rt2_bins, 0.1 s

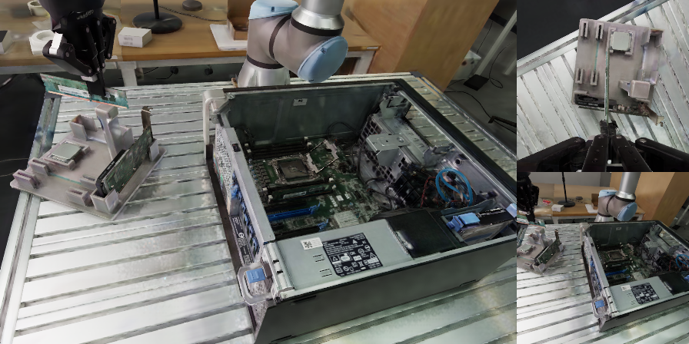R 295 -383 232, 1 0 -100, -89 46 -1, 2. Camera 752 -305 506, -64 28 -72, 29 95 12

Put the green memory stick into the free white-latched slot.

0 133 146 128 128 128 134 255
